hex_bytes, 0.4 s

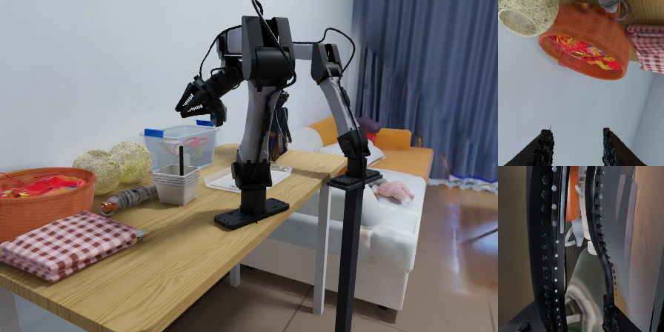R 93 172 1456, -17 99 2, 91 16 -37, 35. L -171 102 919, -80 55 -26, 51 36 -78, 32. Camera 349, 0 26 96, 100 0 0

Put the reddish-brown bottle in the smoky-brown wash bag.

7EF8085309898C17E2A14800800800800800800A75
